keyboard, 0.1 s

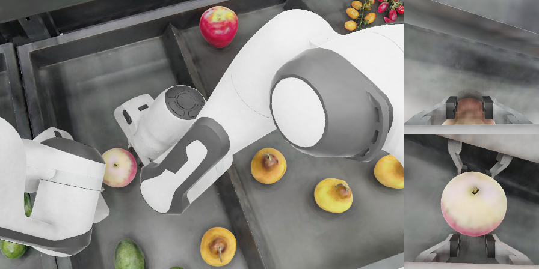R -139 919 349, -40 92 1, -53 -24 81, 34. L -232 912 293, 29 94 19, -50 -2 86, 33. Camera 955, 0 92 40, 100 0 0

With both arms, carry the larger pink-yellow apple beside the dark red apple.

R> a4 s3 z2 L> d5 w2 z3
